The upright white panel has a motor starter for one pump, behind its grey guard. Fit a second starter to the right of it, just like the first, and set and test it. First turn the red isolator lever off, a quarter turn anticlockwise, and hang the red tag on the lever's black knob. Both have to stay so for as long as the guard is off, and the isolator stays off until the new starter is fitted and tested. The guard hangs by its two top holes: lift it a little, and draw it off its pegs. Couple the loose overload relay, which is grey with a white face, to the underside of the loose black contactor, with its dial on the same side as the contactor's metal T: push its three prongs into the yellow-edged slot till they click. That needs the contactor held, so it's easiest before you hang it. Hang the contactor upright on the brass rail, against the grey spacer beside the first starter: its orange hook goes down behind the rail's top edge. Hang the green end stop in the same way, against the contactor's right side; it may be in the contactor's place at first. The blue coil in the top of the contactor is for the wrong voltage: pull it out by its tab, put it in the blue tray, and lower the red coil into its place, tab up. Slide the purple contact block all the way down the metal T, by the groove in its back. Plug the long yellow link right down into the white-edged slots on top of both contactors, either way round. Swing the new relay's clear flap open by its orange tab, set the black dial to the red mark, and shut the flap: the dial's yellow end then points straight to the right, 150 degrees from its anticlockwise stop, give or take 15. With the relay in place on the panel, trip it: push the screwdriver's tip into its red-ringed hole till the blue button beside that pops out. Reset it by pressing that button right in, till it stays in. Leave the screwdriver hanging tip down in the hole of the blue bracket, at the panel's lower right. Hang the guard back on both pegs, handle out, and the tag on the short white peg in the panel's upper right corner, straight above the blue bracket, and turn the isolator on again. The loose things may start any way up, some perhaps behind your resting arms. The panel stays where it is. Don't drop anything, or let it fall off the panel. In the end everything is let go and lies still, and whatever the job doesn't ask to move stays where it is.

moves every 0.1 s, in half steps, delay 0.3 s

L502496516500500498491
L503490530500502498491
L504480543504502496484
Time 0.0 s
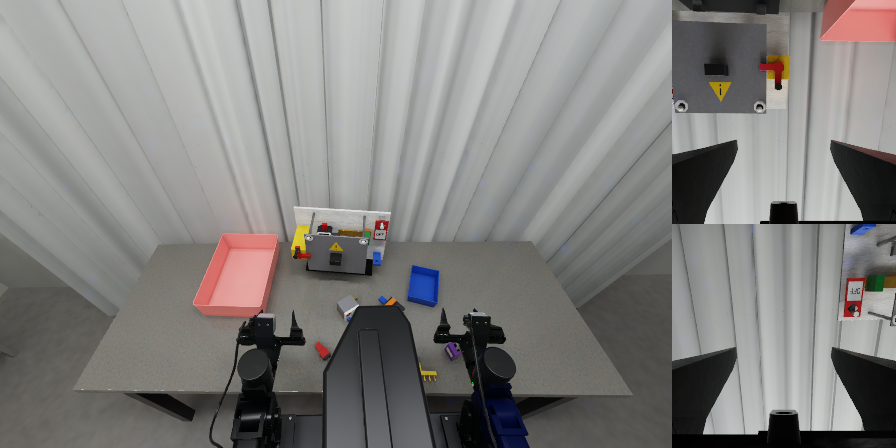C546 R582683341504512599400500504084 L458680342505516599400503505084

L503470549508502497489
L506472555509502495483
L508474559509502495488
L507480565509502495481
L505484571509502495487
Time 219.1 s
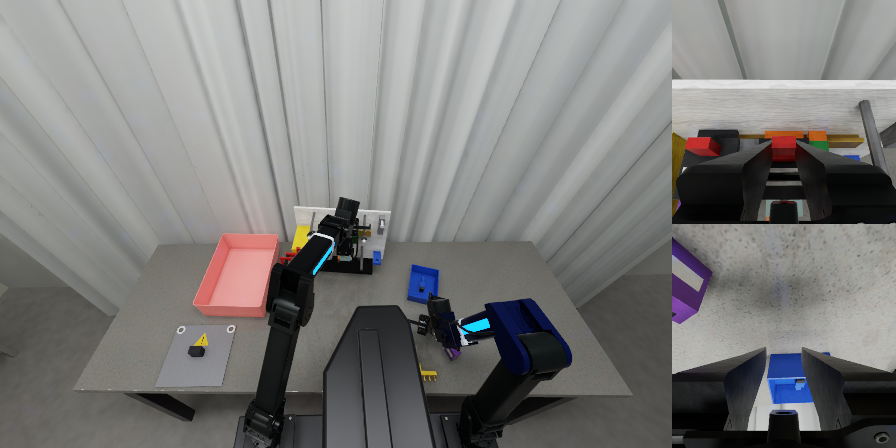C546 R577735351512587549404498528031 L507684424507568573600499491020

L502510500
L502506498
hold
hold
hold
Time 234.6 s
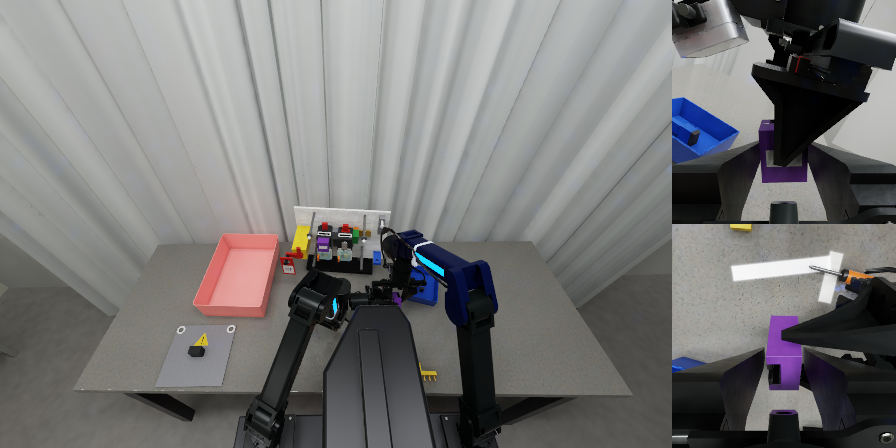C546 R547713362498598480400497496035 L549712364600501503503457410040

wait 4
R502482504
R501464508
R510442505
R518432500
R539450476
R553472457
R542490464
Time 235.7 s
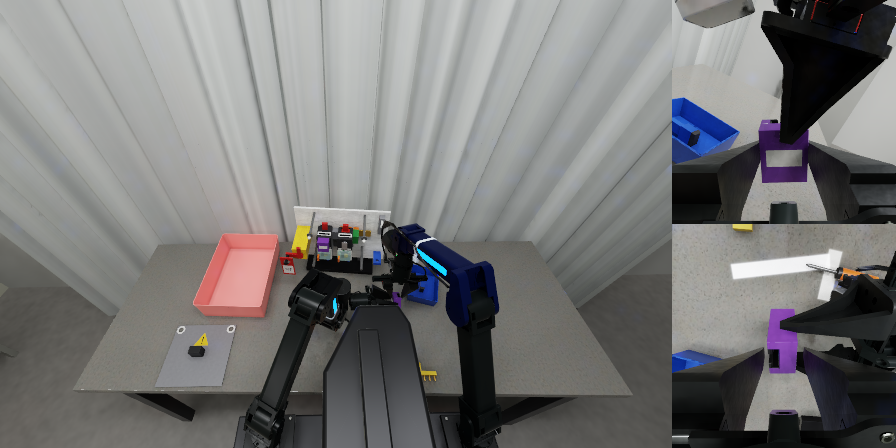C546 R548704364498598481400497497035 L549711364600501503503456410040

R537500470
R540506460
R538504462
R529502477
R513502491
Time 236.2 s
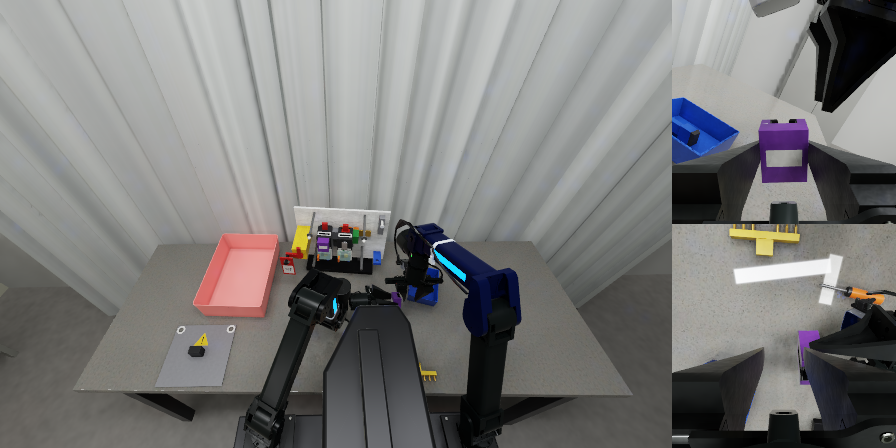C546 R559701353498598479400497497035 L549711364600501502503456410040

R506502499
hold
hold
hold
hold
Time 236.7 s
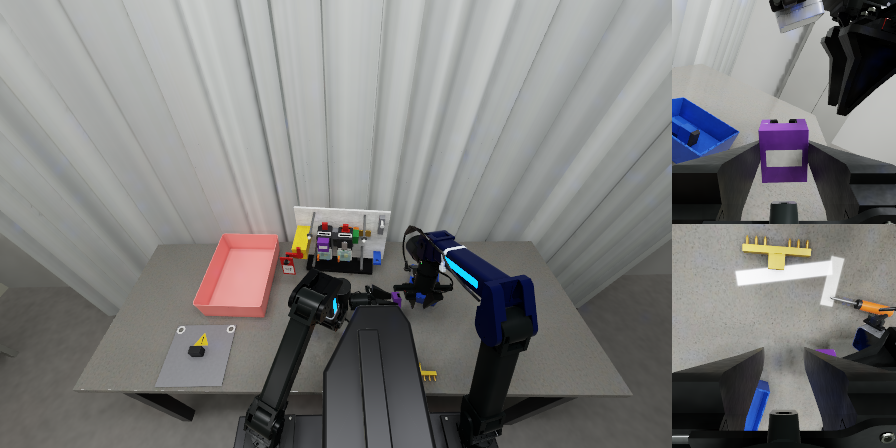C546 R561701351497598480400497497035 L549711364600501502503456410040

L498498504492496499490
L495496508486492501490
L488490517474484499490
L485484525466478499490
L483478526462476494490
L481478528460474494490
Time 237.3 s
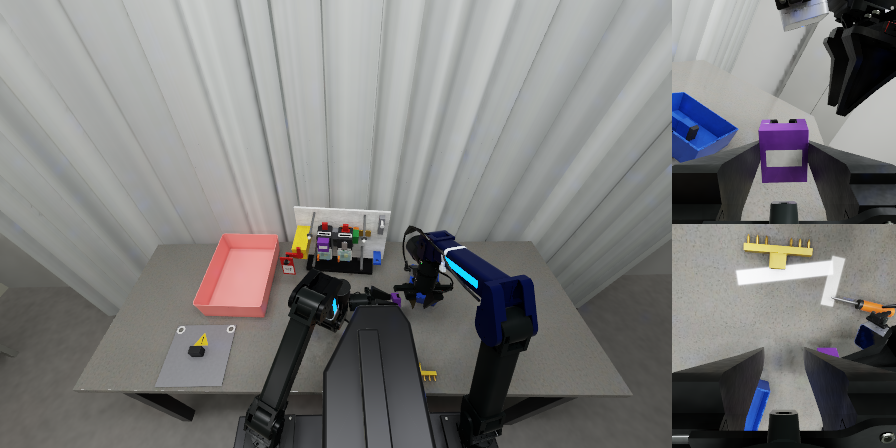C546 R561701351498598481400497496035 L548711364600502507507446416040

L479478530461474492490
L479478530461474490490
L477480530461474488490
L477478530461474488490
L477476530461474486490
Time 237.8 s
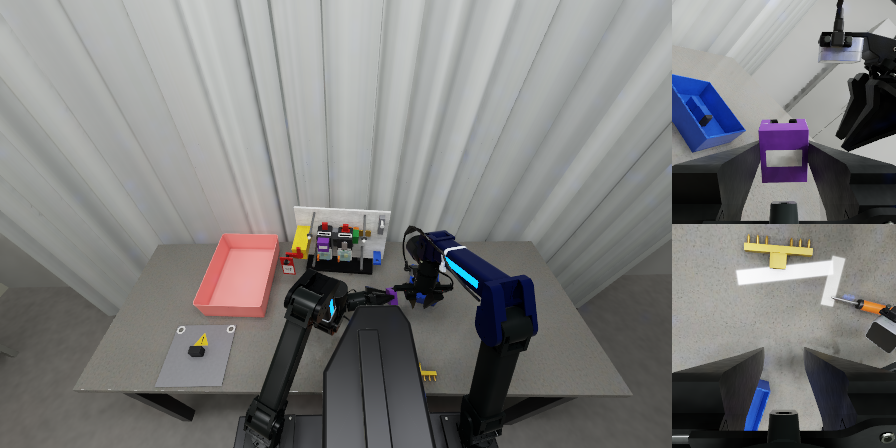C546 R561701351498598481400497496035 L544708369597502523517425436040

L477478530461474484490
L477480528462476482490
L475478528464476482490
L475476528464474480490
L475478528464474478490
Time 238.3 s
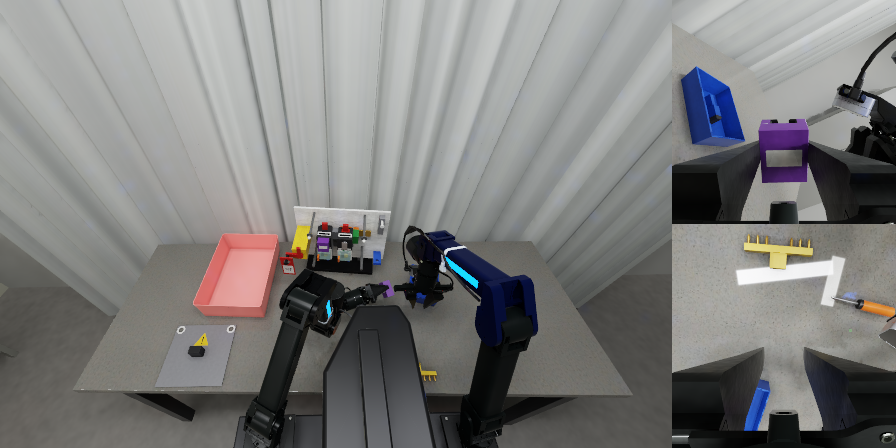C546 R561701351498598481400497496035 L539705375591503542517407468040

L475480526464474476490
L475478526466476476490
L475476526468476475490
L475478524467476472490
L473478523467476470490
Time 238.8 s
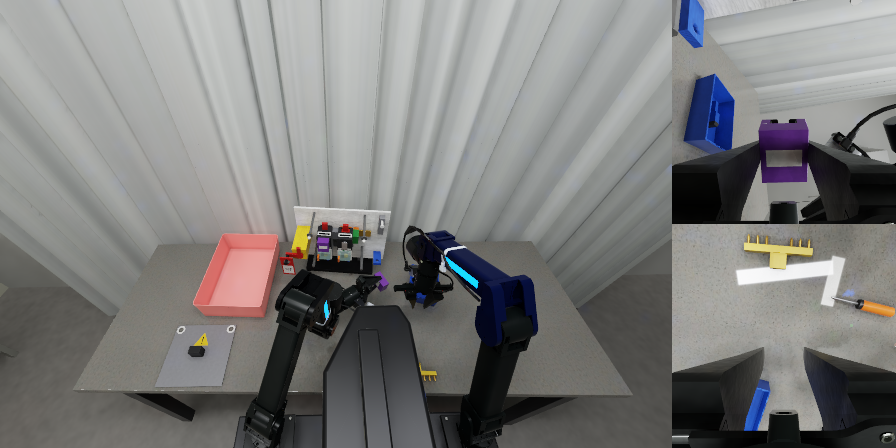C546 R561701351498598481400497496035 L534701380582503557506400497040

L473476523469476471490
L475478524471476469490
L475480524471476469490
L474480521471476467490
L472476521473476465490
